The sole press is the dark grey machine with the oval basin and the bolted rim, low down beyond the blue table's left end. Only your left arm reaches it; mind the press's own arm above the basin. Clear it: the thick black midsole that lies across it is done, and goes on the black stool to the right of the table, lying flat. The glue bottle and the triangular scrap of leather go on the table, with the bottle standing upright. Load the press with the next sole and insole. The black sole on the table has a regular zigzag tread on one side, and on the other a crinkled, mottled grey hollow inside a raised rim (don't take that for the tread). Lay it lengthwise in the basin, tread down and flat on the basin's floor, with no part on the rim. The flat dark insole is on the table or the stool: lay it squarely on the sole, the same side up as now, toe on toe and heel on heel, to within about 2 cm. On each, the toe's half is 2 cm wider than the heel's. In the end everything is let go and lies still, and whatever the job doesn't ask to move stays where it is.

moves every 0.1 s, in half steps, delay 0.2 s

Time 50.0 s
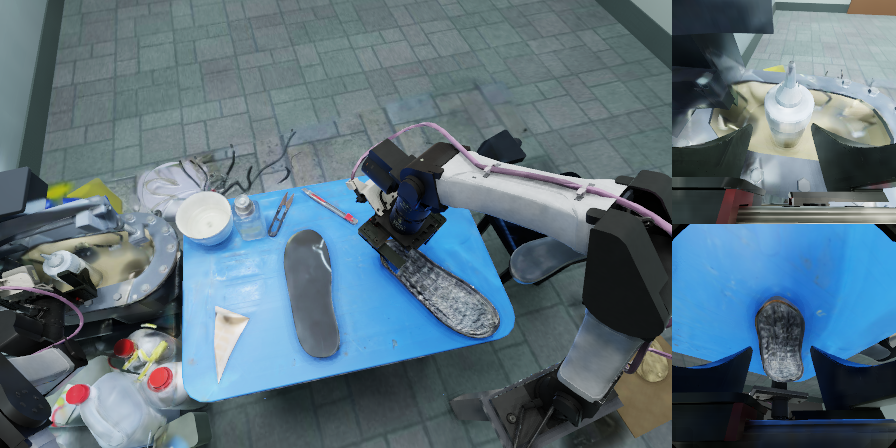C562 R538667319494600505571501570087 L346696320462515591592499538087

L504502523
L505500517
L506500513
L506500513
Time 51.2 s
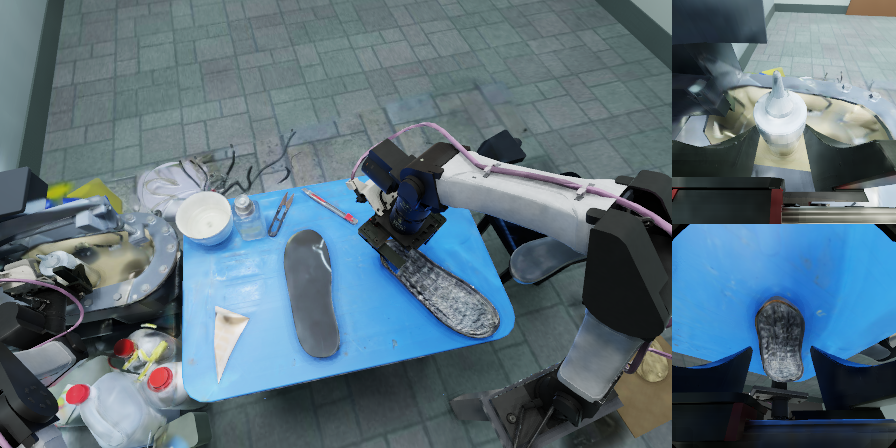C562 R538667319494600505571501570087 L345696323463515592593499538062

L504502503
L504504503
L504504503
L502502502
L504502503
L504502503
L504502503
L504502503
L504502503
L504502503
L504502503
L504502501
hold
L504502501
hold
hold
hold
L504502501
hold
L502502500
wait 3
L510486502
L518468503
L526450505504502501490
L533432506508502501490
L536412504524500504490
L534390504539498509490
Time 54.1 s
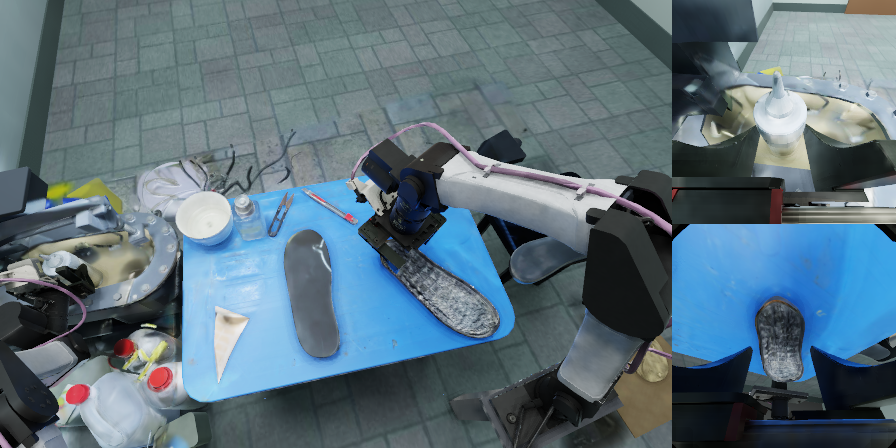C562 R538667319494600505571501570087 L348696323464515592593499537062

L526376503543496510490
L520374502539496507490
L519380497526494505490
L517372497520492504490
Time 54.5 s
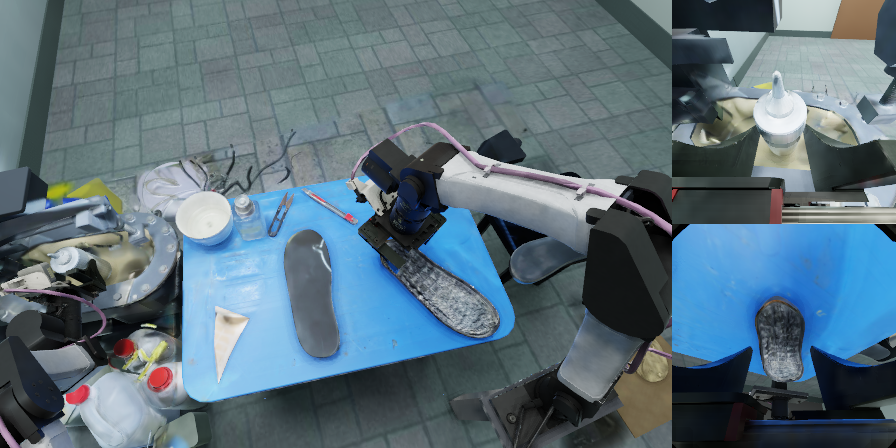C562 R538667319494600505571501570087 L356689324466500594594497533062

L514360480515492507490
L512352466514492511490
L519354451512494510490
L528362444508494510490
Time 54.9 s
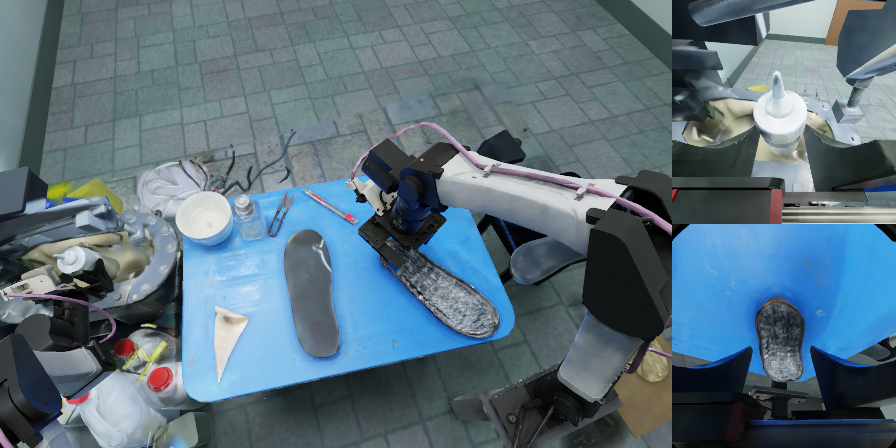C562 R538667319494600505571501570087 L364682321467499595594493532062

L551362444504500509490
L568354447504502511490
L570360462504504513490
L571374476504506513490
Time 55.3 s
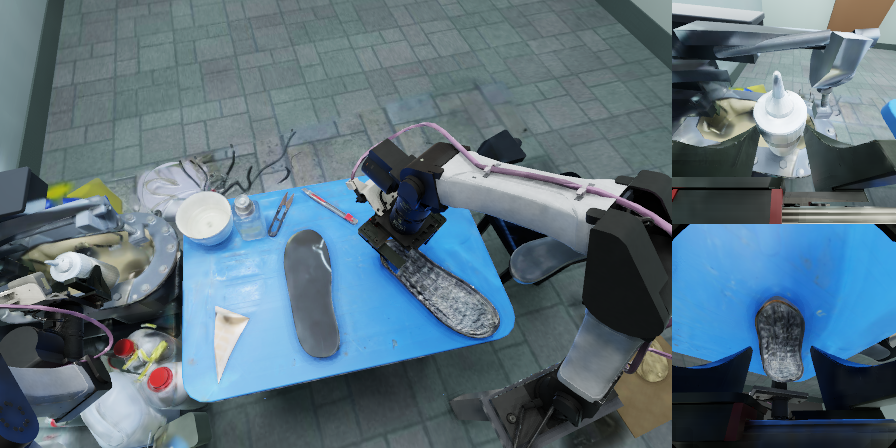C562 R538667319494600505571501570087 L372672312468502595594492532062

L568392482504506513490
L544416484504502511490
L543420485504502511490
L551420487504500511490
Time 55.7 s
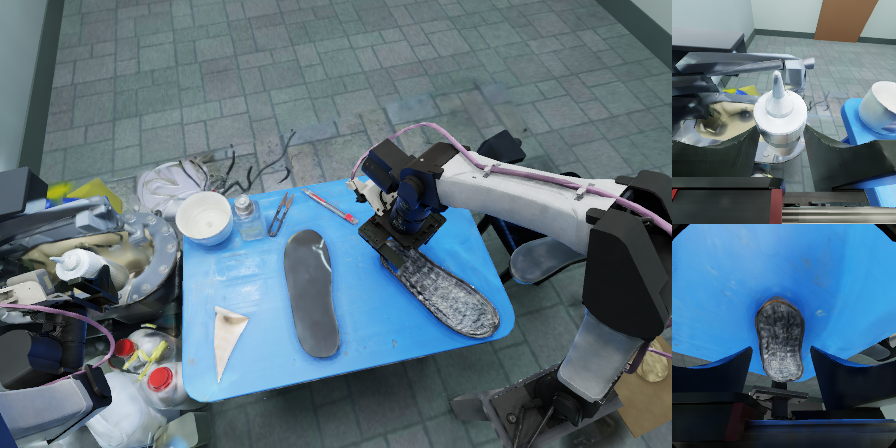C562 R538667319494600505571501570087 L387659309474505596596493526062

L565412487504502511490
L542416491508500514490
L540418491508498514490
L547430488504496511490
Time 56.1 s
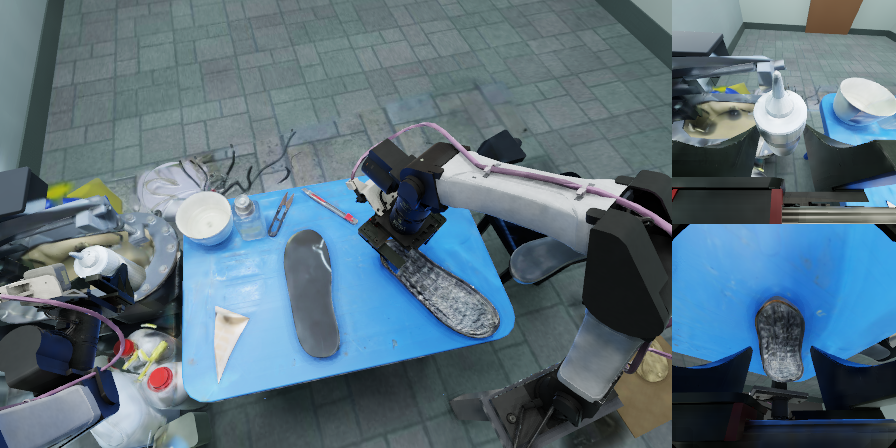C562 R538667319494600505571501570087 L397655309480509598598494521062

L565430489503498509490
L542428491508496512490
L540430493508496512490
L546440494504494509490
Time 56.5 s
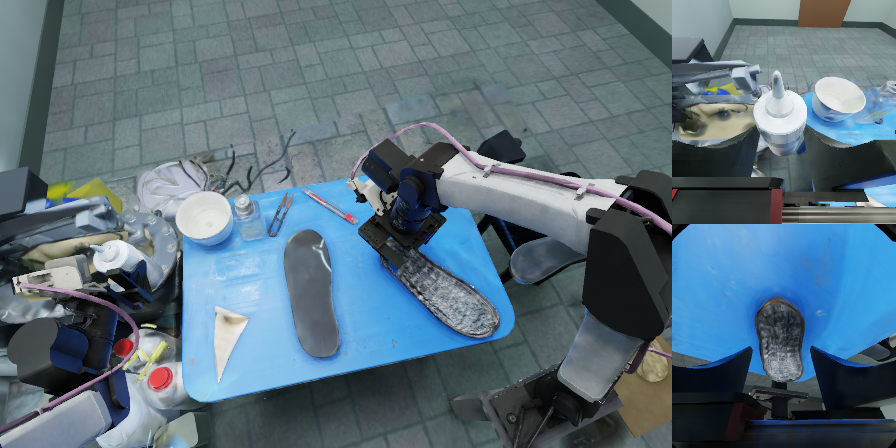C562 R538667319494600505571501570087 L408650309485512598599495516062

L564442495503496509490
L541440495508496510490
L537446497508494510490
L543458498505494507490
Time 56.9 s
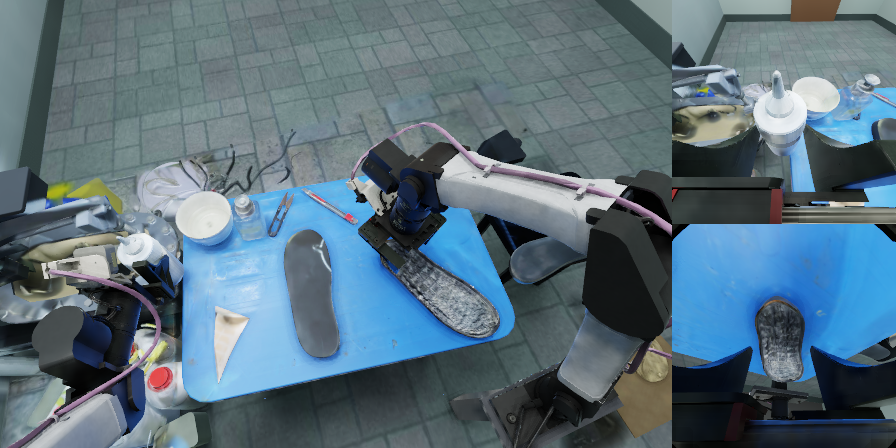C562 R538667319494600505571501570087 L420647311489515598599496512062

L555462500503496507490
L537456497507496505490
L523456498509492506490
L514460499509490506490
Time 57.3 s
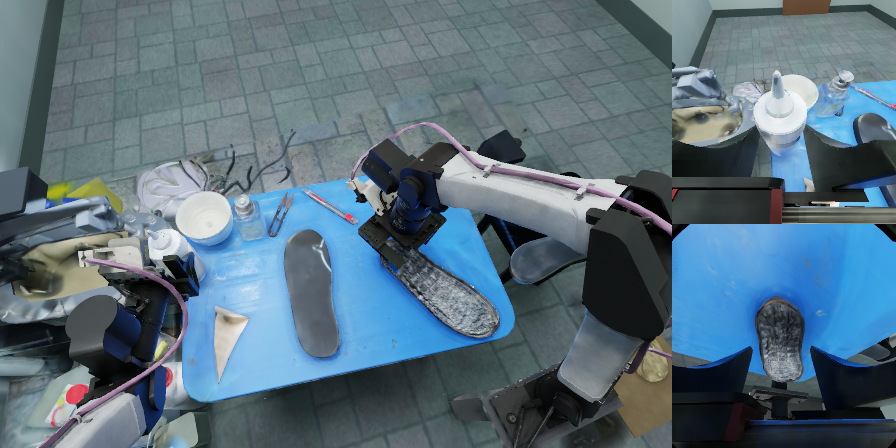C562 R538667319494600505571501570087 L431647312493519598600497508062

L518462499509492506490
L514462501509492504490
L506462501509492504490
L502462500509492504490
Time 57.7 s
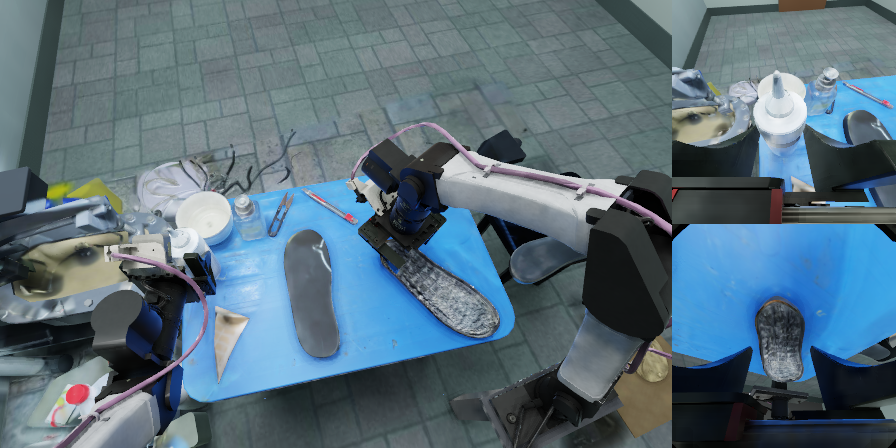C562 R538667319494600505571501570087 L437648313494521598600498506062

L500462502509492504490
L500462502510492502490
L499462504510492502490
L499462504512492502490
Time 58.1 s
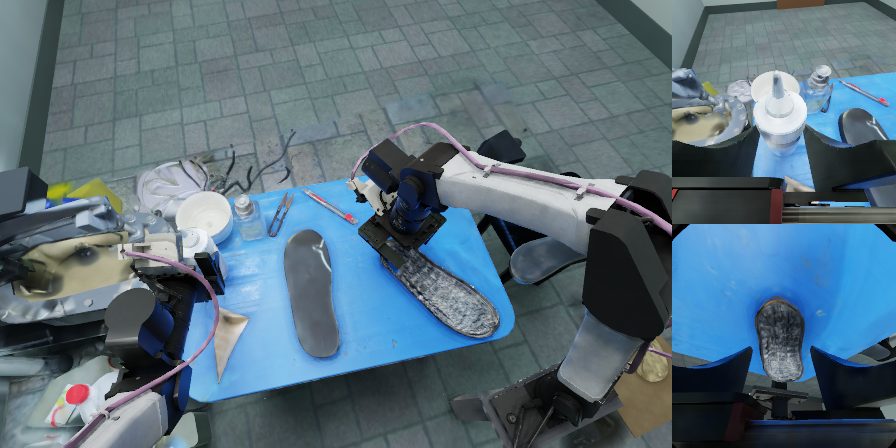C562 R538667319494600505571501570087 L441649313495522597600499506062

L495462505512492502490
L489462504512492502490
L485462503512492502490
L485462503512492502490
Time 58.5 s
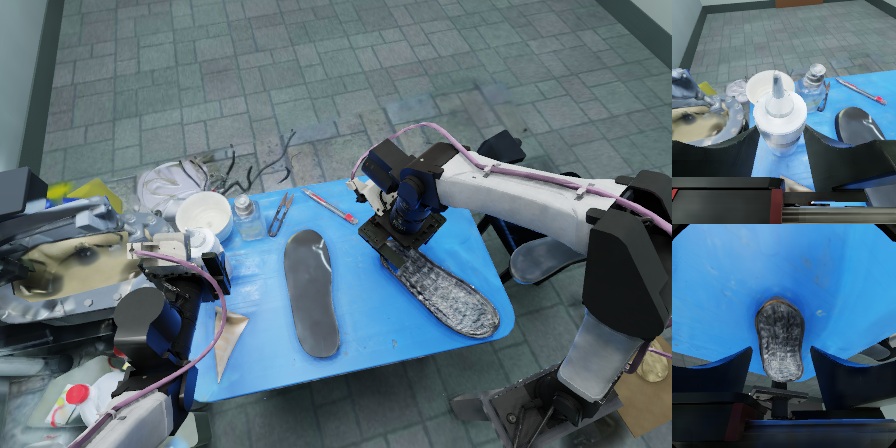C562 R538667319494600505571501570087 L443649313495522597600499505062

L485462503512492502490
L485462503512492502490
L485462503512492502490
L485462503512492502490
L487464502510494502490
L491468503508496501490
L493470503508496499490
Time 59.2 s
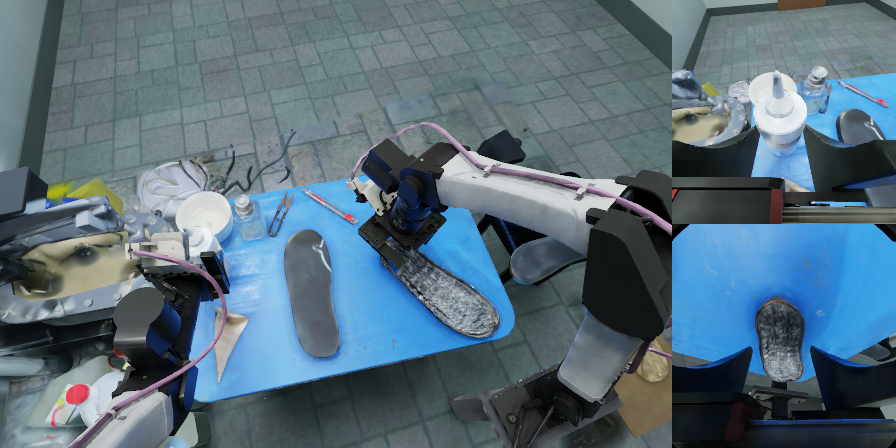C562 R538667319494600505571501570087 L442648314493521598600500507062

L496470501508498499490
L496470501508498499490
L498472502508498499490
L498472502508498499490
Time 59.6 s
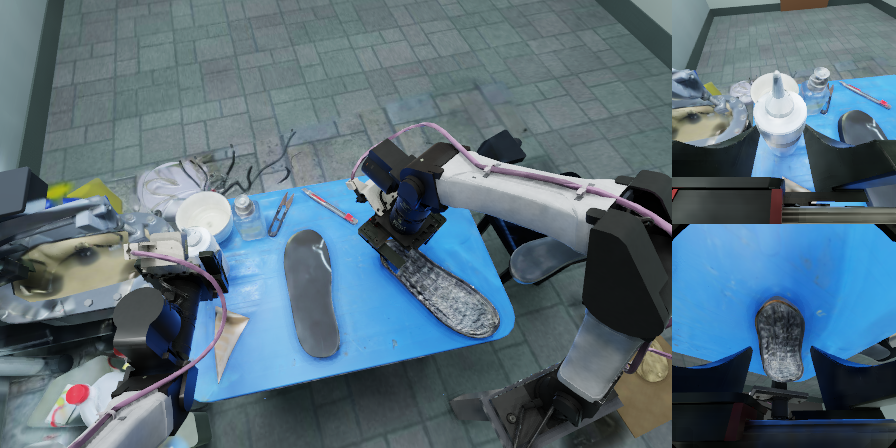C562 R538667319494600505571501570087 L442648314492521597600500508062

L498472502508500499490
L498472502506500499490
L498472502506500499490
L500472502506500499490
L498472502506500499490
L498472502506500499490
L500472502506500499490
L500472502506500499490
L498472502506500499490
L500472502508500499490
L500472502508500499490
R500506498 L498498502506500499490
R501512494498500498500 L498522502506500499490
R503512492 L498532498
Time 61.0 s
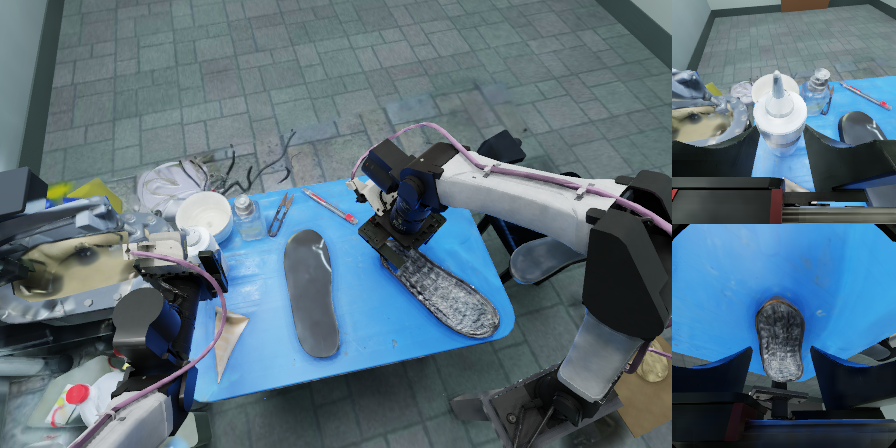C562 R538667319494600505571501570087 L441646314491518598600500509062

R503516492 L500560488490500498490
R503520492 L501560484490500498490
R503526492 L501552486494500499490
R503528492 L501556484492500499490
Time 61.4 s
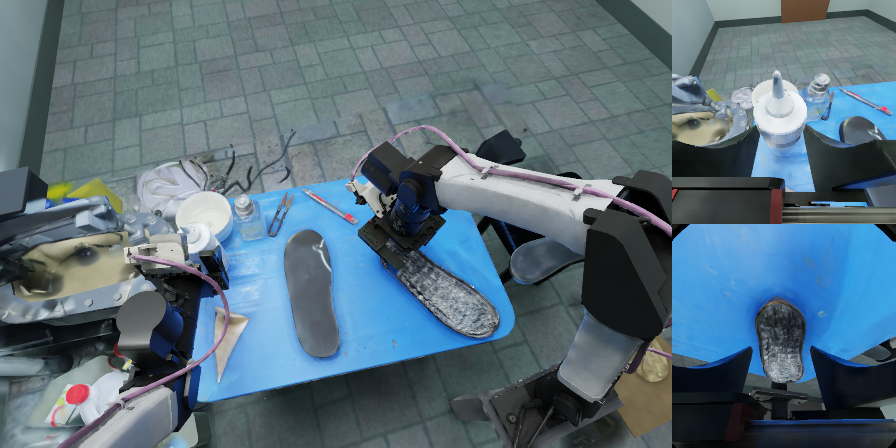C562 R538668319494600505571501570087 L441648315491514599600500509062

R503530494 L501548484490500498490
R505530495 L501538486492500499490
R505528495 L501526486494500499490
R505526495 L501524486494500499490
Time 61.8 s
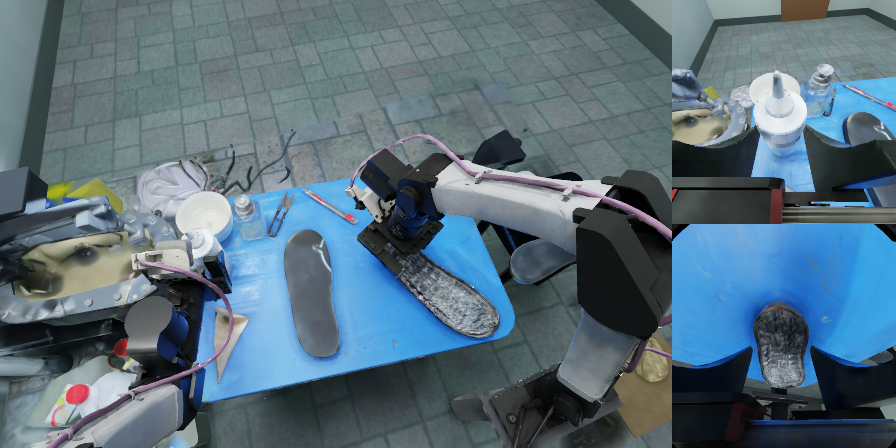C562 R538672318494600505571501570087 L441652315491515599600500509062

R503522496 L501526486492500499490
R503520496 L500524488492500499526
R503520496 L500524488494500499526
R503520496 L500524488494500499522
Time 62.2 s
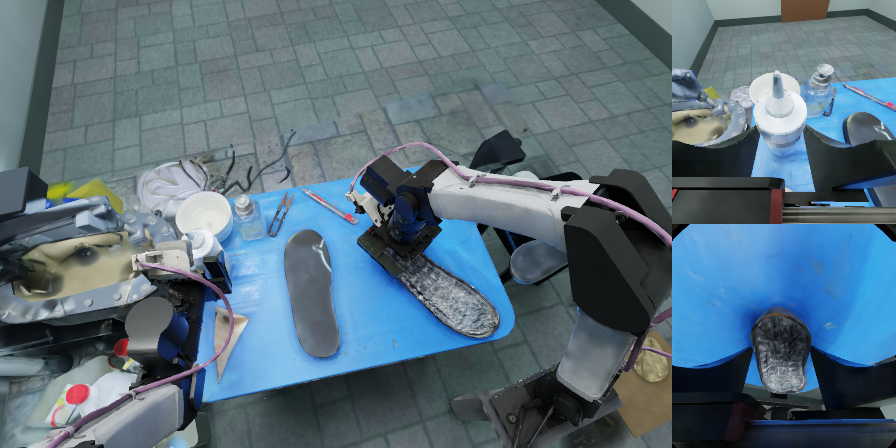C562 R538676318494600505571501570087 L441652315491514599600500509064

R503516494 L501526486492500499500
R505516495 L501530486490500498500
R505514495 L501530486490500498500
R505514495 L501530486490500498500
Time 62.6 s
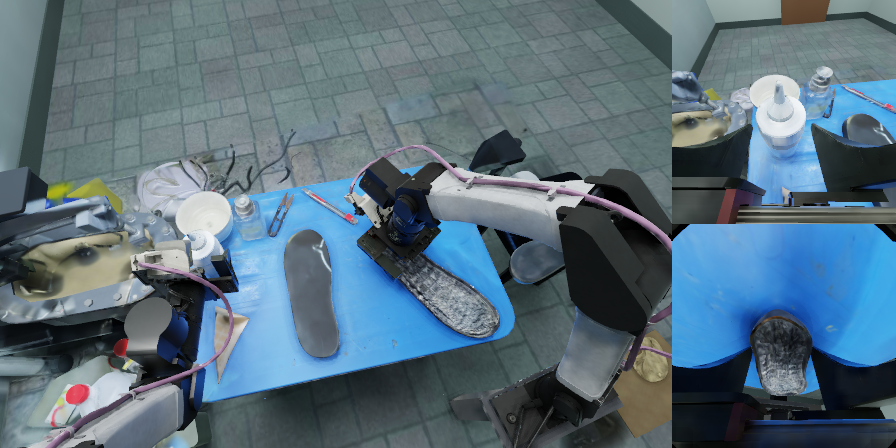C562 R538676318494600506571500571087 L441651315491513599600500509087

R505514495496502499460 L501530486490500498500
R505514495496502499460 L501530486490500498500
R505516493494502497460 L501528486490500498500
R505516493494502497460 L500522490494500499500
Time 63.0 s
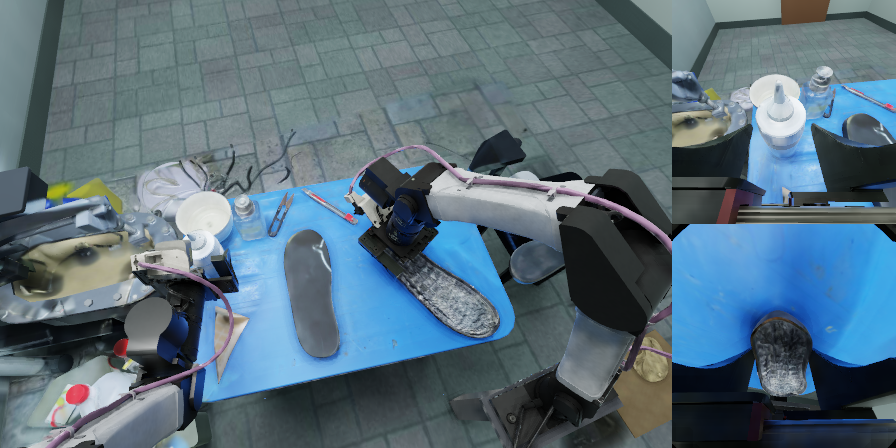C562 R538676318494600506571500571076 L441652315491514599600500509087

R505514493496502497460 L499514494
R505514493 L499510496
R505516493 L499510496
R505516493 L499508496
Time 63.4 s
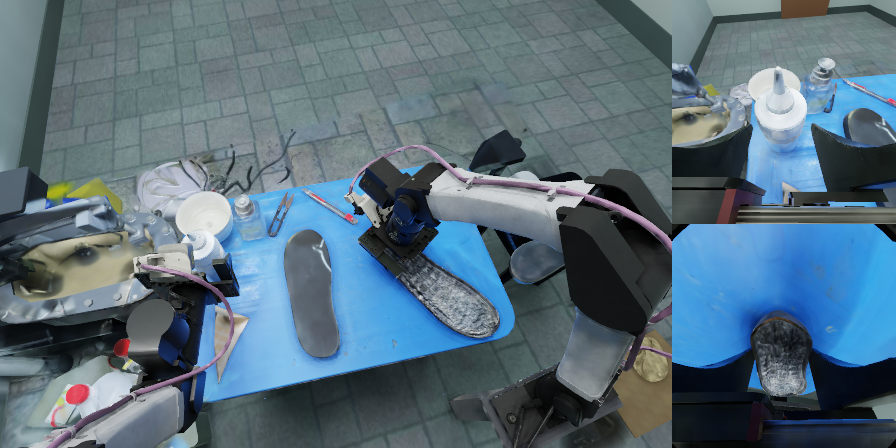C562 R538676318494600506571500571077 L441654314491516598600500509087

R507516493 L499508496
R507516493 L499508496
R507516493 L499508496
R507516493 L499508496
R507516493 L498508498
R507516493 L500506498
R505514493 L498506498
R505516493 L498506498
R505516493 L498506498
R507514493 L498506498
R505514493 L498506498
R505516493 L500506498
R505516493 L500506498
R507516493 L500504498
R507516493
R505516493
R505486493 L501494474
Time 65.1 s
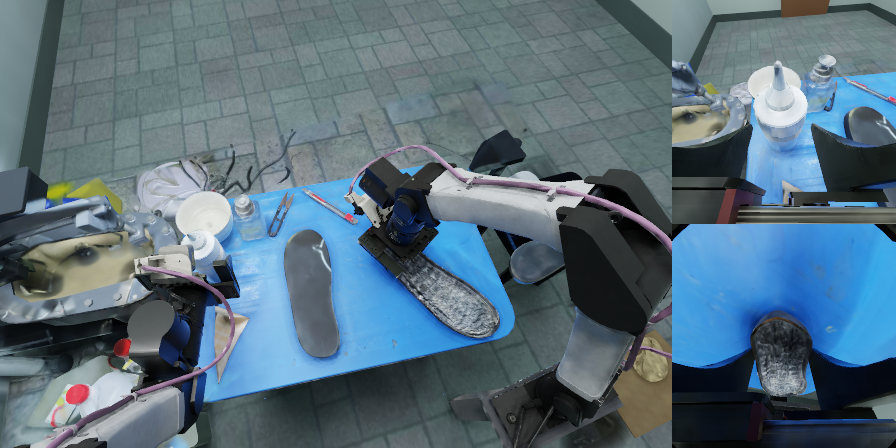C562 R538676318494600506571500571077 L441655314491517598600500509087

R507454493 L503488450
R503446496 L505476450
R477426506503502509490 L506454456508502503500
R453408512507502518490 L506454454507502505500
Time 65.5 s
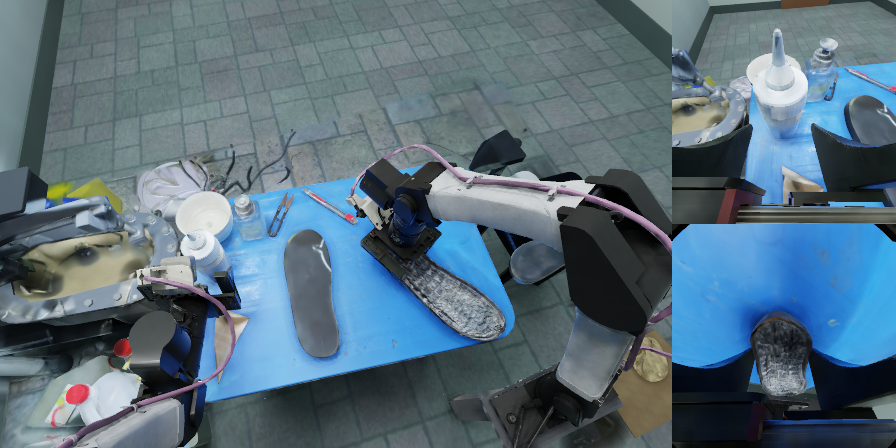C562 R541675315499600501571500571077 L442657307491520598600500509087

R448408509507502519490 L506464456505502507500
R435410500506502525490 L508462465507506516473
R424410492503502529490 L513466472508512524473
R419410487503502531490 L517468475507514528485
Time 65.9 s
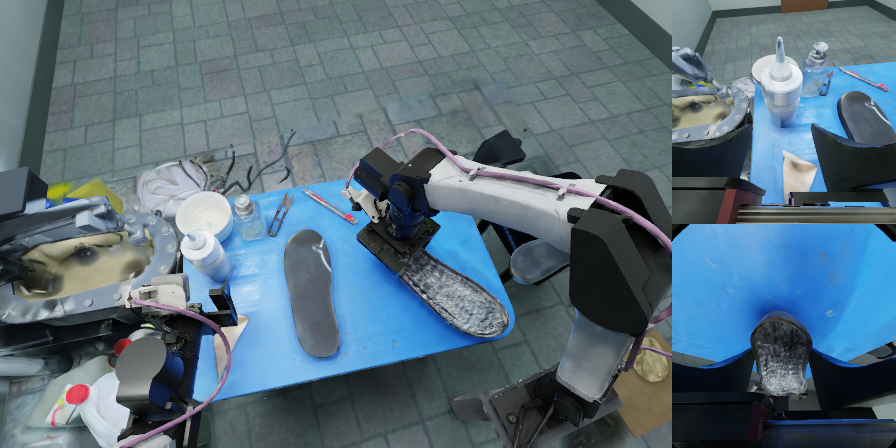C562 R537668316497600501570501571077 L442653300491518598600501509081

R409416484503502531490 L522470478508518532500
R406422481501502531490 L526468478508520534500
R406430479499502530490 L526470478508520534500
R407440477495504530490 L530466479510520536500
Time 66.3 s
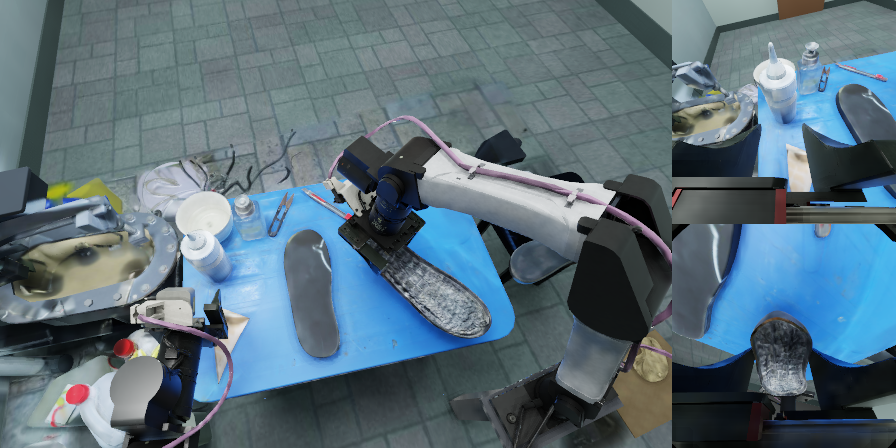C562 R524659314485599502568509573077 L444650296495515599599514503060

R409452473493504527490 L530472479510520536500
R412462472490504523490 L530476479510520536500
R408464471490502523490 L530476479509520538500
R403462472491502525490 L532472479509520538500
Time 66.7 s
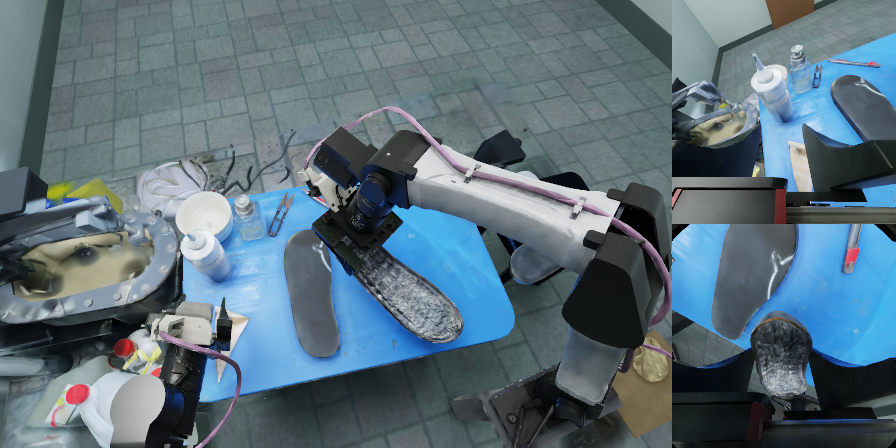C562 R510652311474597501566517573077 L448648292502512599596529495060

R407458473491502525490 L532470481512520537500
R407456473491502525490 L532476481510520536500
R403452474491502527490 L532482479510520536500
R407454475491502527490 L534480480510520536500
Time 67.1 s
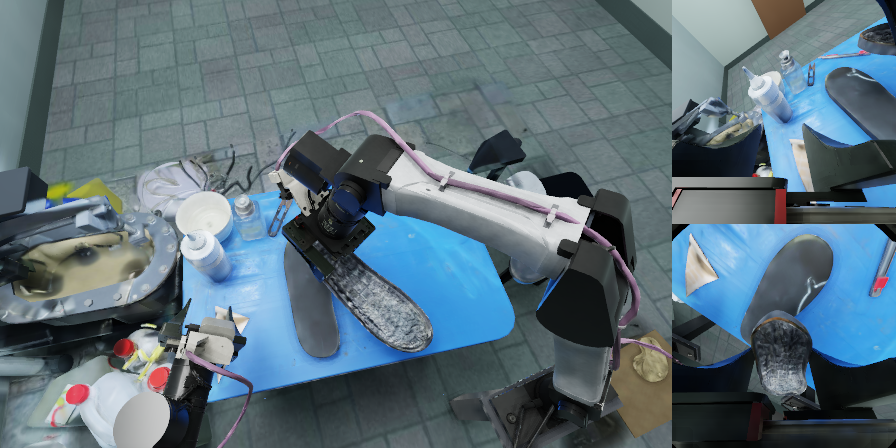C562 R499650307467594499564523574077 L452645289508510599590542489060

R435462480492504521490 L538480479509522540500
R461468489493504515490 L543478475510524545500
R478474496494504511490 L545478474513526549500
R482474499496502509490 L545478474515526552500
